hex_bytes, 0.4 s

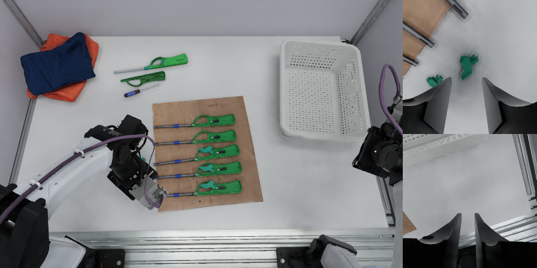R 407 685 221, 19 87 45, 92 0 -39, 20. L -193 826 218, 17 97 -17, -68 -1 -74, 38. Camera 870, 1 92 39, 100 -1 0

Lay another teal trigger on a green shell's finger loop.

800800800800800800CB77C481E9177F88037FE955
